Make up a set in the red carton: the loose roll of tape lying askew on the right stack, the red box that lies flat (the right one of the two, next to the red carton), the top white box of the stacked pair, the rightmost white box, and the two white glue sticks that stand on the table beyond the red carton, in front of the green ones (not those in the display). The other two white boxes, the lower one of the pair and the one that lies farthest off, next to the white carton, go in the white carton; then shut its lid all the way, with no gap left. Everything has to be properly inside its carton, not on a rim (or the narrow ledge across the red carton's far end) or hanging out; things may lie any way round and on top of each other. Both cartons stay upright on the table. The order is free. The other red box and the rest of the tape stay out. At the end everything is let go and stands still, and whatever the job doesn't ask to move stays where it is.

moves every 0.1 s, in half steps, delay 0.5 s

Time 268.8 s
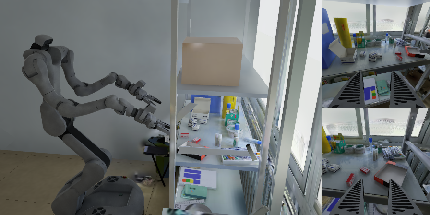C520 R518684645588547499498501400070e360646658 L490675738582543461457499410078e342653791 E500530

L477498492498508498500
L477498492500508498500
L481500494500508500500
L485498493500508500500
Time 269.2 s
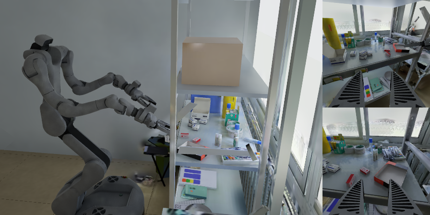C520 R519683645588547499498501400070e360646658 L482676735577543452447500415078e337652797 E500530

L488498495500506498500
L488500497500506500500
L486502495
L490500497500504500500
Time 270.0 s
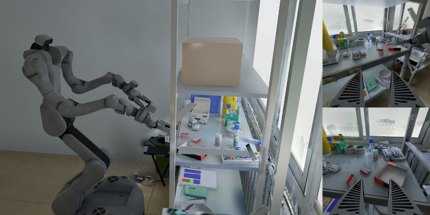C520 R519683645589547499498501400070e360646658 L476675732572542445439501421078e334650801 E500530

B505502500
B509503500
B514505500
B517507500
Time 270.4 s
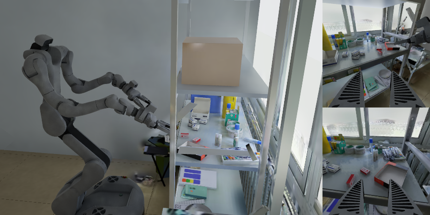C520 R519683645589547499498501400070e361646658 L475675732571542444438501421078e334650802 E500530

B519508500
B520508500
B521508500
B521508500
B521508500
B521509500
B520509500
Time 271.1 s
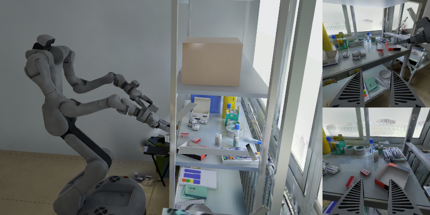C520 R523683646589547499498501400070e364646659 L479675733571542444438501421078e338650803 E500530

B520509500
B520508500
B520508500
B521508500
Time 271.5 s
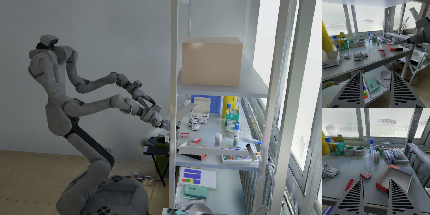C520 R528683648589547499498501400070e370646661 L484675735571542444438501422078e343650804 E500530

B521508500
B521508500
B521509500
B520509500
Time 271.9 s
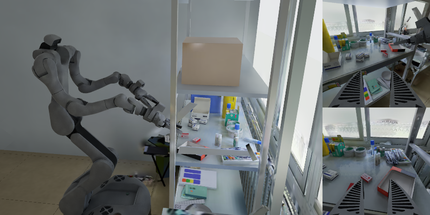C520 R533683649589547499498501400070e374646662 L489675736571542444438501422078e347650805 E500530

B520509500
B520508500
B520508500
B521508500
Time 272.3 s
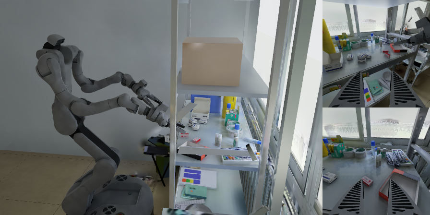C520 R537683650589547499498501400070e379646663 L493675737571542444438501422078e352650807 E500530

B521508500
B521508500
B521509500
B520509500
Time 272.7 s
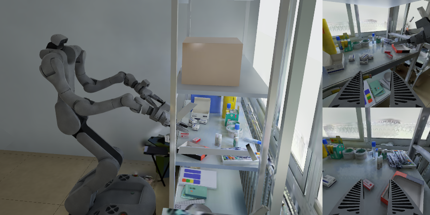C520 R542683652589547499498501400070e384646665 L498675739571542444438501422078e357650808 E500530

B520509500
B520508500
B521508500
B521508500
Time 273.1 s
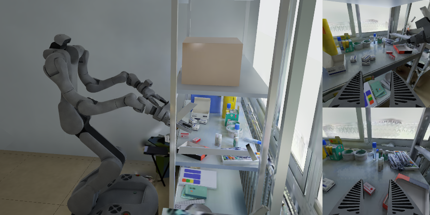C520 R547683653589547499498501400070e388646666 L503675740571542444438501422078e362650809 E500530

B521508500
B521508500
B520509500
B520509500
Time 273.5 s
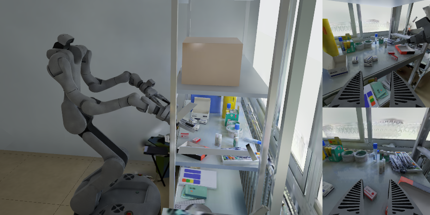C520 R552683654589547499498501400070e393646667 L508675741571542444438501422078e367650811 E500530

B520509500
B520508500
B521508500
B521508500
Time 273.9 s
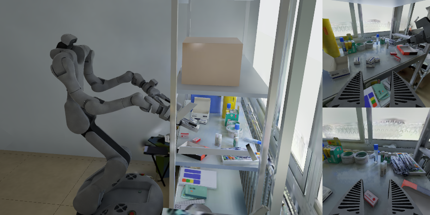C520 R557683656589547499498501400070e398646669 L513675743571542444438501422078e371650812 E500530

B521508500
B521508500
B521509500
B520509500
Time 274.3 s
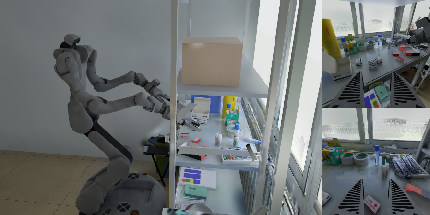C520 R561683657589547499498501400070e403646670 L517675744571542444438501422078e376650813 E500530

B520509500
B520508500
B520508500
B521508500
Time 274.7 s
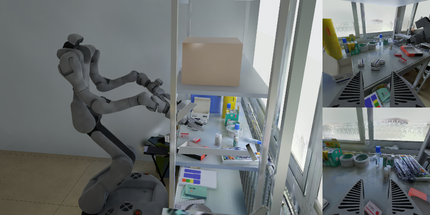C520 R566683658589547499498501400070e408646671 L522675745571542444438501422078e381650815 E500530

B521508500
B521508500
B521508500
B520509500
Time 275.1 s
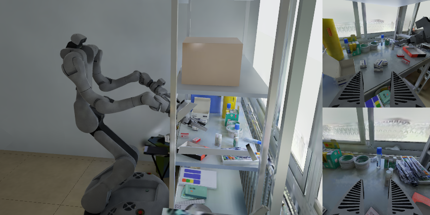C520 R571683660589547499498501400070e413646673 L527675747571542444438501422078e386650816 E500530

B520509500
B520509500
B520508500
B521508500
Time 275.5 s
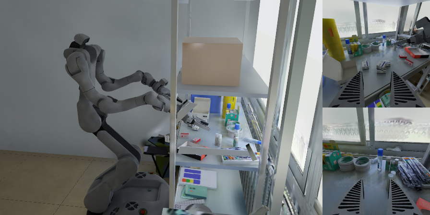C520 R576683661589547499498501400070e417646674 L532675748571542444438501422078e391650817 E500530

B521508500
B521508500
B521508500
B520508500
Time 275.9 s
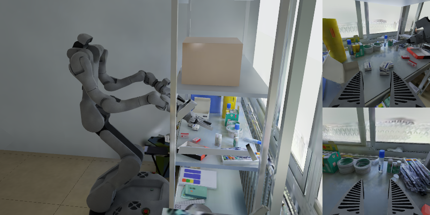C520 R581683663589547499498501400070e422646675 L537675750571542444438501422078e395650819 E500530

B520509500
B520509500
B520509500
B521508500
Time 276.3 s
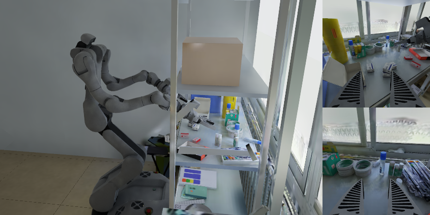C520 R586683664589547499499501400070e427646677 L542675751571542444438501422078e400650820 E500530

B521508500
B521508500
B521508500
B521508500
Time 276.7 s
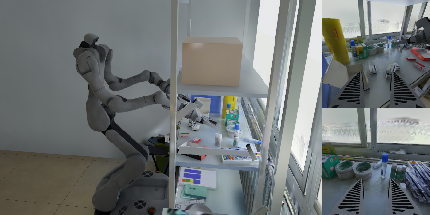C520 R590683665589547499499501400070e432646678 L546675752571542444438501422078e405650821 E500530

B520508500
B520509500
B520509500
B520509500
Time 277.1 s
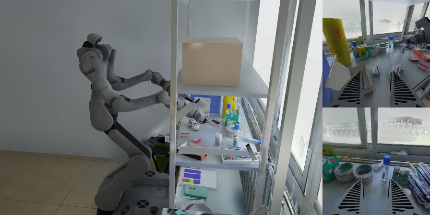C520 R595683667589547499499501400070e437646679 L551675753571542444438501422078e410650823 E500530

B516507500
B512505500
B507503500
hold
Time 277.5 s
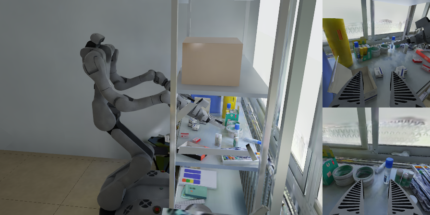C520 R600683668589547499499501400070e441646681 L556675755571542444438501422078e415650824 E500530

hold
hold
hold
R526508504500508500460
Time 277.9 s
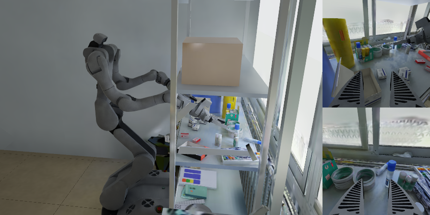C520 R603683669589547499499501400070e445646682 L559675756571542444438501422078e418650825 E500530

R551518506500518500460
R565514509500522500477
R567510510500522500500
R561514507500514498500
R552520504500508498500
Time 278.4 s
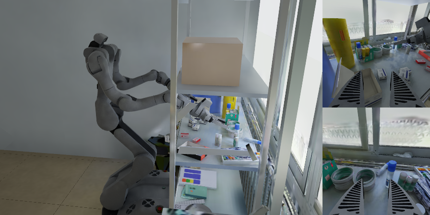C520 R605685669588547497497501400052e448644684 L560675756571542444438501422078e418650825 E500530

R532514495
R520496498
R510492497502500498473
R506494496502500498473e501500492
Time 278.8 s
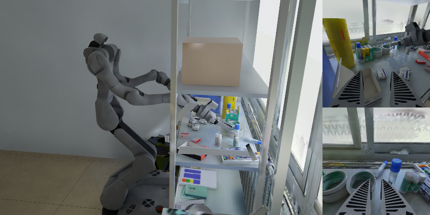C520 R616691671587548485483500401027e457633689 L560675756571542444438501422078e418650825 E500530

R504496496502500500490
R499500492500502500492
R500498494500502500493
R500498498500502500493
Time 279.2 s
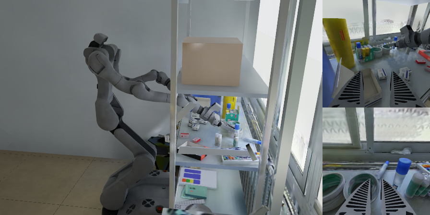C520 R620694671587547484482500402010e464625689 L560675756571542444438501422078e418650825 E500530

R494484500
R488466503
R472468506
R458480507
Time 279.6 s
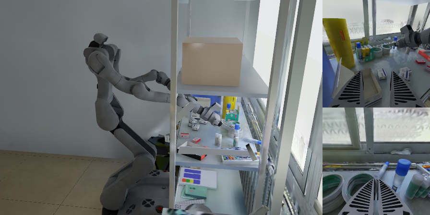C520 R621693670587547484482500402008e464626689 L560675756571542444438501422078e418650825 E500530

R451484508
R451484508e453550494
R468494505e471532490
R485506493
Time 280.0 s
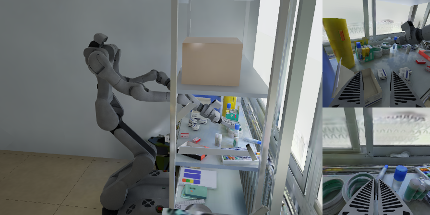C520 R619686670587546483481501402008e460630689 L560675756571542444438501422078e418650825 E500530

R496506496
R498504500
R498504500
hold
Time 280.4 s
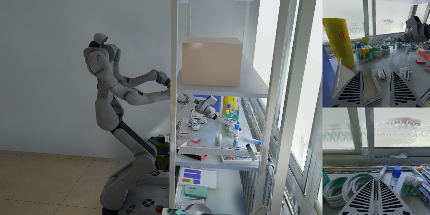C520 R611682672587546484481500402008e453638690 L560675756571542444438501422078e418650825 E500530

hold
hold
hold
hold
R473500488500502502493
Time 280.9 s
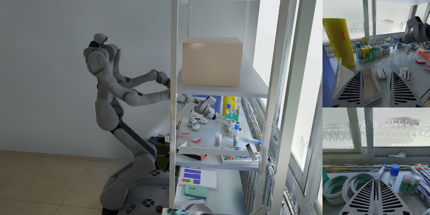C520 R611683672587547483481500402008e451640689 L560675756571542444438501422078e418650825 E500530

R446500476502504504493
R431502470502506504493
R429506464502508504493
R431506466502508504493
R431506466500508506493
R431506468500508506493
R431504468502508504493e455528490
